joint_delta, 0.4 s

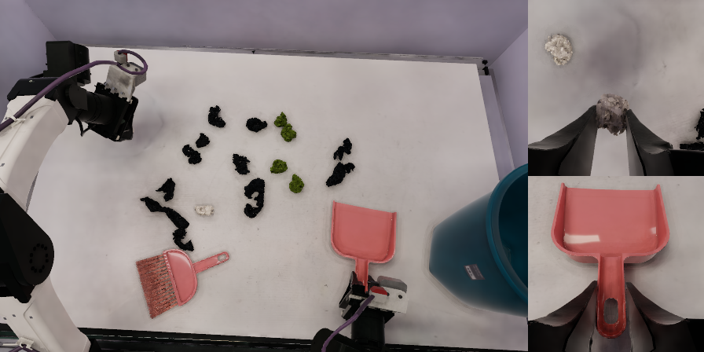R joints 70 66 12 -10 66 62, 191 -199 41, 92 -15 -36, -16 -99 1, 25. L joints 4 126 105 -47 13 30, 491 331 71, 39 -19 -90, -46 -89 -1, 25. Camera 147 2 763, 34 1 -94, 4 -100 1

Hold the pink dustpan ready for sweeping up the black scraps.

R499389585307498502475 L561601653451533545494
